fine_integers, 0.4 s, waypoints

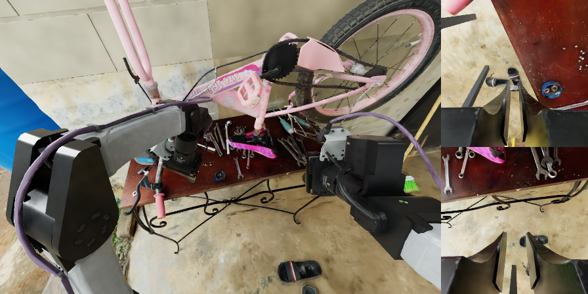R 343 -190 151, 81 12 -57, 15 -99 0, 26. L 345 163 102, 2 33 -95, 99 -11 -2, 12. Camera 54 -2 558, 68 14 -72, 13 -99 -7
34331,-19042,15068,-27201,-2050,-14152,2609,34527,16333,10196,-21539,-19194,-3387,1178

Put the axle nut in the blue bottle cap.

34326,-19067,15066,-27199,-2051,-14154,2628,40476,8735,6829,-22031,-22966,-231,740
